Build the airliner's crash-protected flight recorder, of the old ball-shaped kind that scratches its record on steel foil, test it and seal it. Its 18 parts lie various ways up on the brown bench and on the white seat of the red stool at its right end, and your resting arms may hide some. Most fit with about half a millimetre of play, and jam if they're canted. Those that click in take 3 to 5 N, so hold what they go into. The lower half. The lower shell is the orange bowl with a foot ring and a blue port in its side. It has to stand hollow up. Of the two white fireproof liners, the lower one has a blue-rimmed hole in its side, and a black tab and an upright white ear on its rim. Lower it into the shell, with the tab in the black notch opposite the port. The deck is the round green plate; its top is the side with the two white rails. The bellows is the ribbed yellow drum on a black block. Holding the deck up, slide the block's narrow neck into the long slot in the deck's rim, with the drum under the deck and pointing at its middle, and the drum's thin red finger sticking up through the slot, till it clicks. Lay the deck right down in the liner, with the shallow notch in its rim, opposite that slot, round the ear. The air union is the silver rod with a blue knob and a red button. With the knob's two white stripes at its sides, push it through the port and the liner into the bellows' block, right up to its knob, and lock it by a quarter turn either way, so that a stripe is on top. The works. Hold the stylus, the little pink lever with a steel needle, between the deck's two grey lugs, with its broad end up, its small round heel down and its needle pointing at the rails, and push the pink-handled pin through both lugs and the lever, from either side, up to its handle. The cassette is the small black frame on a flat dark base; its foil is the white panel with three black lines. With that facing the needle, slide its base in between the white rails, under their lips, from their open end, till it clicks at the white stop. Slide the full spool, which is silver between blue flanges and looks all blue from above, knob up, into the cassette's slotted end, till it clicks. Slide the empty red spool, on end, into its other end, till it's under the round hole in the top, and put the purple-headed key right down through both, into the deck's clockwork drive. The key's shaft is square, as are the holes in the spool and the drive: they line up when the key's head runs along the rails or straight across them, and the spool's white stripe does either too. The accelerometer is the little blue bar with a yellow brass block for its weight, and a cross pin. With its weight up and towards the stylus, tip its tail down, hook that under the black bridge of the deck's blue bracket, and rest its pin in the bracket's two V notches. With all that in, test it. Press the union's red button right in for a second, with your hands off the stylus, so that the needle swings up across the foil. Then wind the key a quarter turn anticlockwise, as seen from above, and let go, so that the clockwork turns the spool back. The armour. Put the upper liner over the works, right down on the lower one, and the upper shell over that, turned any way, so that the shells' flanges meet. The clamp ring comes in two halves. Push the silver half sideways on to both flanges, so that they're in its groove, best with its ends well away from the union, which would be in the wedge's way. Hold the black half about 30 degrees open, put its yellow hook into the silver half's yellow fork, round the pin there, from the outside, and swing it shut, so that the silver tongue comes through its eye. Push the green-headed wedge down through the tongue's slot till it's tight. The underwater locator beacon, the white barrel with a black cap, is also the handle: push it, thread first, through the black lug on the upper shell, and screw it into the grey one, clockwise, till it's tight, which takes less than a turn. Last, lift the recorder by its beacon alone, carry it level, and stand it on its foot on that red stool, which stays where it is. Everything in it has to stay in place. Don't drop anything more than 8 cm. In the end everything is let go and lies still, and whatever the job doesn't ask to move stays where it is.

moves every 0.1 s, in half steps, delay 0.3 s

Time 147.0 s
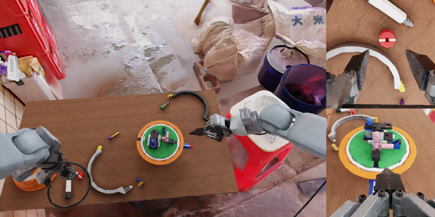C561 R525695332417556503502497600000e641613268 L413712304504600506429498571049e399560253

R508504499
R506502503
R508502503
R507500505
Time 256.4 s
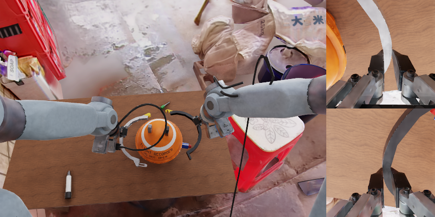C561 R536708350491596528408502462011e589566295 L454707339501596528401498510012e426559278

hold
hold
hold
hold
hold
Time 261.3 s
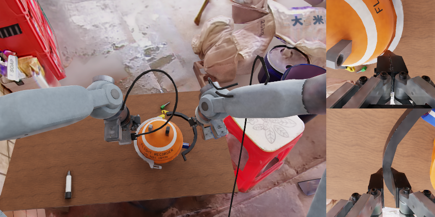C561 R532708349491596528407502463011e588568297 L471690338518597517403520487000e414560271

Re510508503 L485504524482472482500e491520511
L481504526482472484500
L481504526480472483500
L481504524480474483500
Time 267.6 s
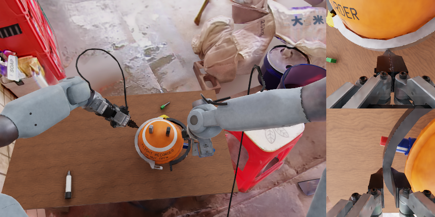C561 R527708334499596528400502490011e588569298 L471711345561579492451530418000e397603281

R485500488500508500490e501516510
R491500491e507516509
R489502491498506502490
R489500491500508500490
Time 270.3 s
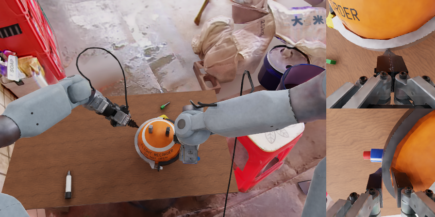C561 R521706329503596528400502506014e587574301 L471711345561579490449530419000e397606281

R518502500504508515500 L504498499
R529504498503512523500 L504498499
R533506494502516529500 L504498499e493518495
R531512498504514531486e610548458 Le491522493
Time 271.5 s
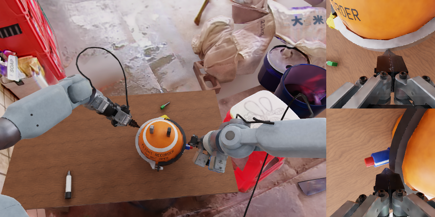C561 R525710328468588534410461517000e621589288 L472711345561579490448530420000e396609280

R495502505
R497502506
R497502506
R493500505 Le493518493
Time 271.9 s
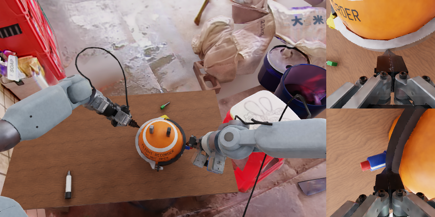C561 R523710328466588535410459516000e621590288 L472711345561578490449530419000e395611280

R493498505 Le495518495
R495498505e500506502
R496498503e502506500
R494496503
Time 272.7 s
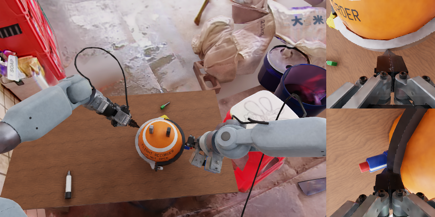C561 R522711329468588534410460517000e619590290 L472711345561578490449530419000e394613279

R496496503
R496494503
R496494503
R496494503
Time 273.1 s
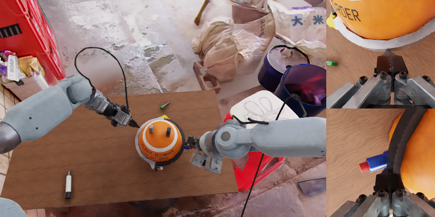C561 R522711329468588534410460517000e621590288 L472711345561578490449530419000e394613279

R496496503
R496496503
R496494503
R519492496500500502500 L482500514
R542488489498504502500 L466498528498496498500
R544468484492512501540 L473500535496484498535
R533446480490518503540 L490504533495478495535
R522432485492520503540e548504440 L505502525495480493527
R520432482490520503521e548512440 L505504523495478495509
R518430482489518507509 L507500521495478495500
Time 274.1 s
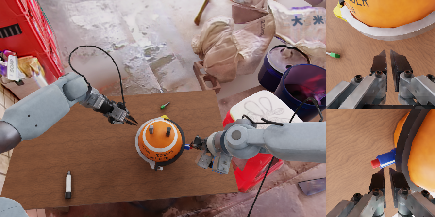C561 R529705325468589532413459526028e628590280 L470710349565576492456529415026e394615279

R520428484491518507500 L508502519495478493500
R515454494496512501500 L504502515497486496500
R509452493494516503500 L502504512494484497500
R510442481485524506500 L507500521491474495500
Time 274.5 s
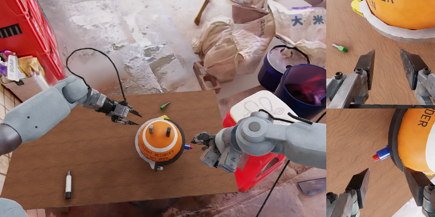C561 R533691320468591527419459542049e636591269 L473710353569572500471527408034e394616279

R509446491489518505500e518516472 L506500515493480493500
R497456494489520505500e507512491 L504502513493478493500e498488498
R485460488481528510500 L506502519489470493500e497484496
R475470493479528509500 L502506514486468496500
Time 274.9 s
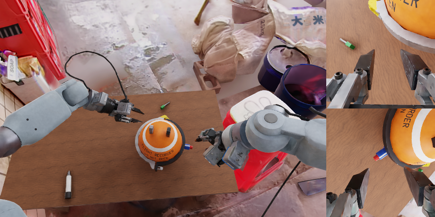C561 R534681317468592524426460555049e639591264 L476710355572569505485523404034e393617278

R466480500481528510500 L504502515486468496500
R458488501481526510500 L506500513484468496500
R456492500479526509500 L508500515484468496500
R451492508477528507500 L508500515486470498500
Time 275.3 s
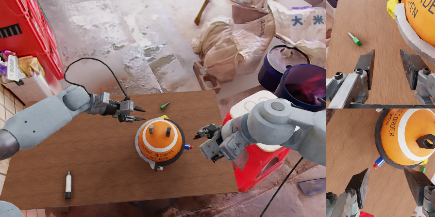C561 R527674314465592517444464575049e638591266 L479711358573566516509514401034e392616276

R448490513477528505500 L508502513486470500500e502482502
R445488519479528505500 L510500515484468502500e505478507
R445488523479528505500 L510500515483470506500
R456492527480530501500 L512498518485472508500
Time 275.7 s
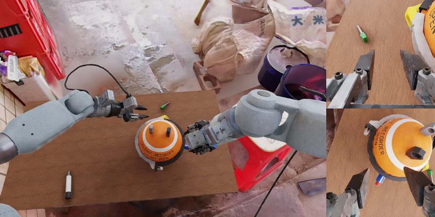C561 R516672314461592509463475590049e632588275 L482710361570567526533502406034e391615275

R464496532480530499500 L514496520487472510500
R480502534482532498500e447434517 L519502527488472515500
R501508538485534494500e445416503 L524512529488474519500
R517510537491528491500 L524516529490482517500e552480549
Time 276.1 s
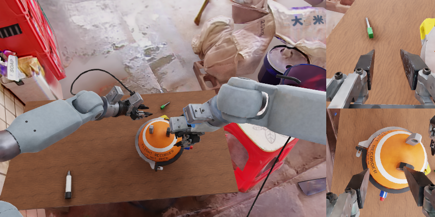C561 R505669318458591503485490598049e623584283 L486711364559574532554493416034e394613279

R522510531495520491500 L516518530494488513500e551478543
R518510518495516493500e474462495 L500520530496488516500
R514508516495512495500e474462495 L497516524496490512500
R513506512497508496500 L500508518499494506500
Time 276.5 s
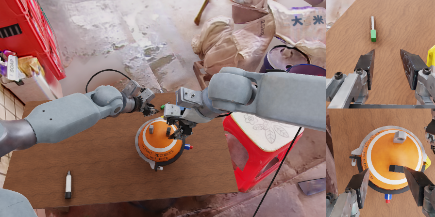C561 R506670324462592503505499600049e615574284 L493714368546582533566493425034e402611286

R513506512499506496500 L496508516499494506500e526478517
R509506507499506496500e473464492 L496510512499494506500e532470518
R509504507497506496500e465454487 L494506515501496508500
R513504512499506494500 L490506517499496508500
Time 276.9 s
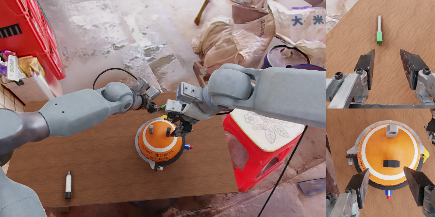C561 R507671327464593503512501599049e611569284 L495717371541585533570494429034e408609291

R513504512499506496500 L494506517499496506500
R511504507498506498500e471466488 L496506518499494506500e528480514
R507504505e464456485 L494504511e527474512
R511502506 L489498511
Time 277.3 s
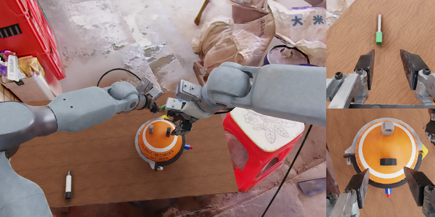C561 R508672328465594503516503599049e607563282 L495718373536587533572497430034e413606294

R510502503 L484496512
R506502501 L491498509
R504502501 L491496509
L493498505
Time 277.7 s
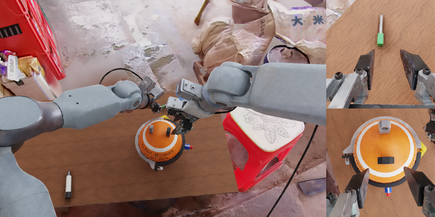C561 R508672328465594503518503598049e604559281 L496719373535588533573497431034e416604295

L496498503
L498500502
hold
hold
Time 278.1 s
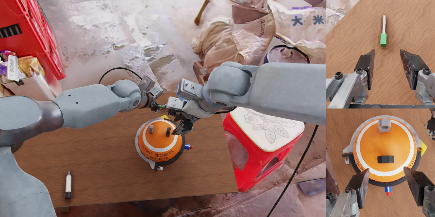C561 R509672328466594503518503598049e603559281 L495719374534588533573497432034e417604295

hold
R492520501500502500494 L505516509500504500490
R484540502500504498494 L508530515500506500490
R487532494498502498495e460486513 L505528511500504500492
R489524494e455476504 L505528509e528502514
R496524501 L509528511500504500500e534502517
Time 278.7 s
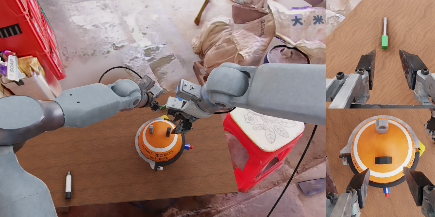C561 R508676329467594504520502598044e601559282 L496721376535588533571498430026e419604296

R496524501 L505528511
R496514499e470484500 L498516512
R494514499e464480497 L503518504
R500514502 L506516503
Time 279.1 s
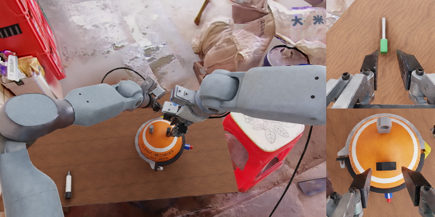C561 R506680329467594504519503598043e594557284 L497726378536588532570498428024e423606299

R498514502 L506516503
R496512499 L504512502
R498508500e482492500 L506512501
Re482488496 L506514501
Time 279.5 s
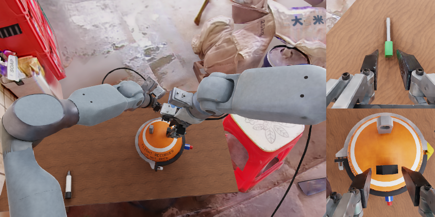C561 R505683329467594504519503598043e589555285 L498728379536588532570498428024e425608300

L506516501
L506512503
R498498498500502502460 L504508501
R498498498500502502460 L502504498
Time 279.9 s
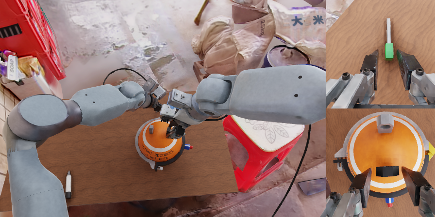C561 R505684329467594504519503598043e587554285 L498730380536588532570498428024e426610300

R500500498500500500470 L501504496
R500500498500500500472 L502504496
R500500498500500500472 L502504498
R500500500500500500472
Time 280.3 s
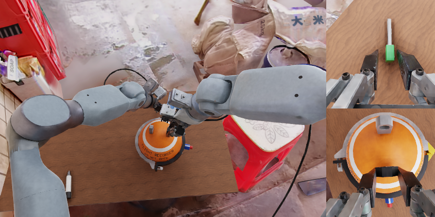C561 R504684329467594504520503598029e587554285 L499731380536588532570498428024e427610301

L500500500500502500476
L500500500500502500476
L500500502500500500486
L500500500500500500491
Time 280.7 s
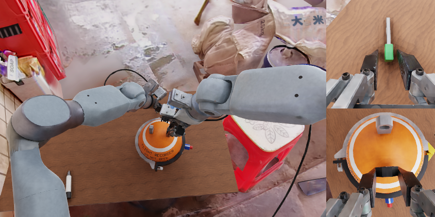C561 R504684329467594504520503598029e587554285 L499731380536588531569497428014e427611301

L500500500500500500491
L500500500500500500491
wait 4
L496472498502502500491
L493446495504504502491
L479424491513514506491
L470420480519524507491
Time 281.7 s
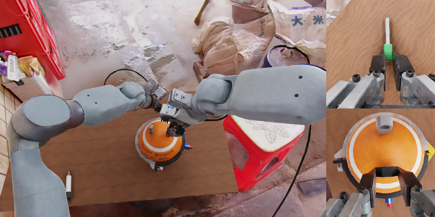C561 R504684329467594504520503598029e587554285 L499730379536588531569497427010e425608300

L462430469521528507491
L462436467521530507491e463428461
L462440463521530509491e467430459
L458438466523528511491
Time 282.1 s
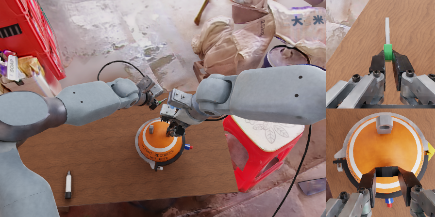C561 R504684329467594504520503598029e587554285 L492716377537585537557511419010e418597294

L460442467521528509491
L464446467521528509491
L466452467521528509491
L468456466521530507491
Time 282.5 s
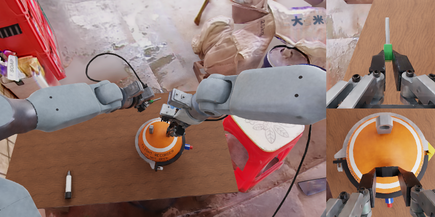C561 R504684329467594504520503598029e587554285 L483704371540581543537528412010e410585285

L468462464521528509491
L468466464521528509491e478468455
L474470464521530509491e481472459
L468478468521528509491
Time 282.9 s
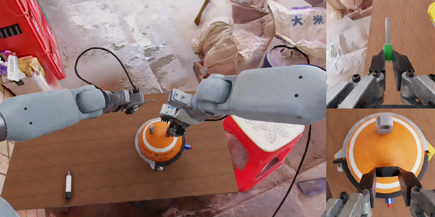C561 R504684329467594504520503598029e587554285 L475696365545576546516544412010e403579276

L474484464519528509491
L476488465519526509491
L480492465521528509491
L481496463521528509491
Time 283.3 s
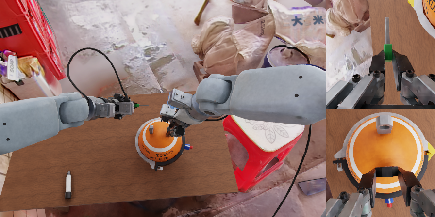C561 R504684329467594504520503598029e587554285 L469691359550572547493558419010e398575267

L481498463519528509491
L480498465519528510491e485496474
L482498467521528509491e487496474
L484496466521528509491
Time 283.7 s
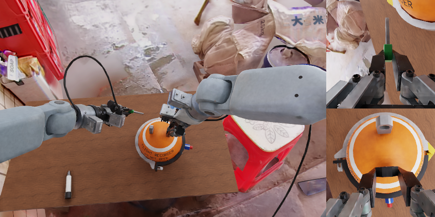C561 R504684329467594504520503598029e587554285 L465691352556569546471568433010e393574261

L485498464521526509491
L490496466521526507491
L492498467521528507491
L494496469521528507491
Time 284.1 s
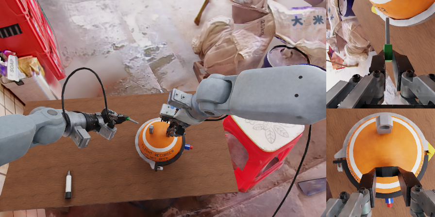C561 R504684329467594504520503598029e587554285 L461690346561566545453575453010e390575256

L496494469521526507491
L498494467521528507491
L500494468523528507491
L500496472523526507491
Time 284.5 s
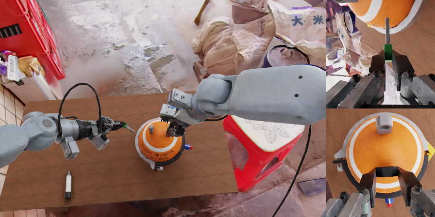C561 R504684329467594504520503598029e587554285 L460690339566563541441577477010e386578250

L504494470524526505491
L506494471524528505491
L508494473524528505491
L508494473524526505491
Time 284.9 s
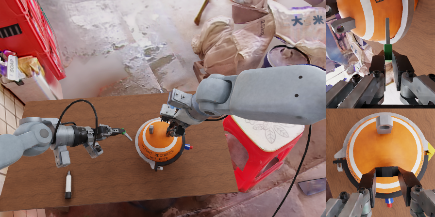C561 R504684329467594504520503598029e587554285 L461689333571560537435576504010e383580246

L510494473524526505491
L512494471524528505491e502496498
L513494474524528505491e504494502
L513496474522528505491
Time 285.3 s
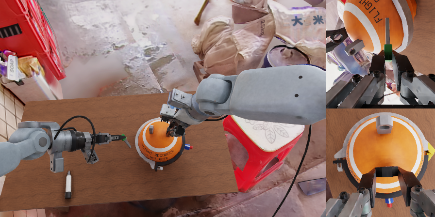C561 R504684329467594504520503598029e587554285 L463688327576557532435570530010e381581243

L517496474524528505491
L519498474524528505491
L526496473522530503491
L525496477522530503491
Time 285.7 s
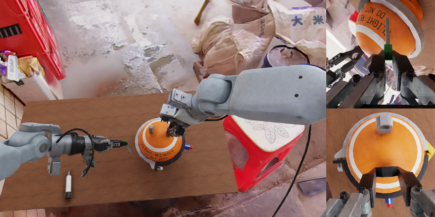C561 R504684329467594504520503598029e587554285 L466687322579556525441559555010e381581244

L527498479524528505491
L531500480524528505491e517486526
L535498478522530503491e522484535
L535500478520532503491
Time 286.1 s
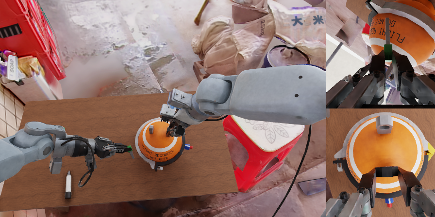C561 R504684329467594504520503598029e587554285 L471686318582555517454546576010e383580247

L539500483522530503491
L540500485522530505491
L542500483522530505491
L544500486522530503491
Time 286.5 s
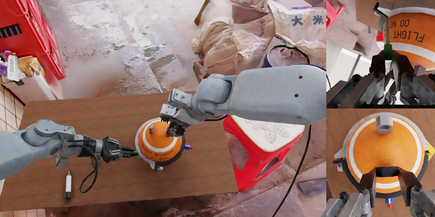C561 R504684329467594504520503598029e587554285 L479685313583555507471531591010e387578253

L546500486522530503491
L544500486522530503491e535484541
L528498489512518502491e525486527
L523502491510516501491
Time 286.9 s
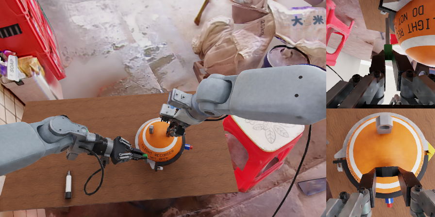C561 R504684329467594504520503598029e587554285 L488685310582557498492515599010e391576259

L525502491514520502491
L527500493512518502491
L516506498508510501491
L508512499504504501491
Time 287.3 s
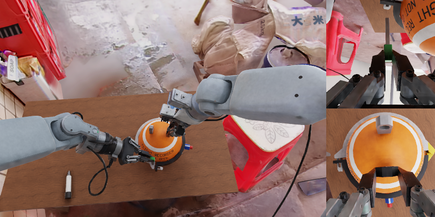C561 R504684329467594504520503598029e587554285 L495685307580559492507505600010e396574264

L504512499
L504512499502504500491
L506512501
L506512503502502498491
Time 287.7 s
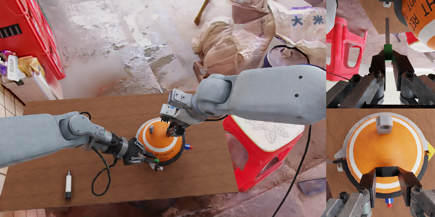C561 R504684329467594504520503598029e587554285 L497687306579560490511502599010e398574268

L504508501504502499491e492516503
L502504500e492512499
hold
hold
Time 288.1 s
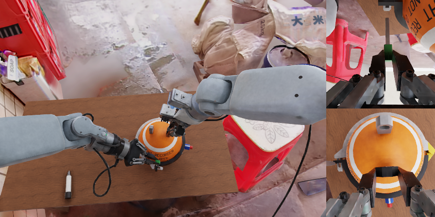C561 R504684329467594504520503598029e587554285 L498689306579560489513500599010e398576269

hold
L502506500
L502510500
L502512500
L502512502
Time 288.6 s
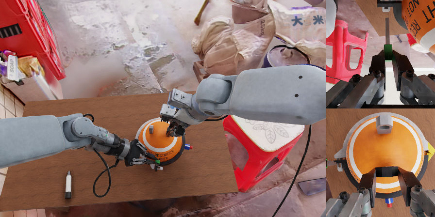C561 R504684329467594504520503598029e587554285 L498690306580560490513500599010e398577269

L502512500
L500510500500502502491
L500506502
Le492510497
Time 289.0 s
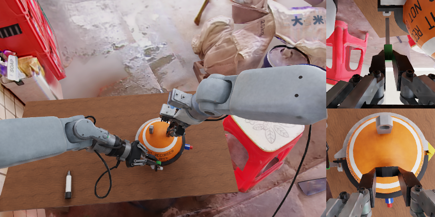C561 R504684329467594504520503598029e587554285 L498692306580560490513500599010e398578271

Le491510495
hold
hold
hold
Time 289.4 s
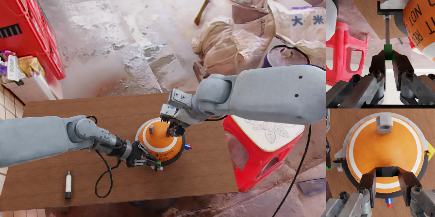C561 R504684329467594504520503598029e587554285 L499693306579560489514500599010e398579271

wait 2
L500504500
L500508498
L502508498
L502506500
L502506500
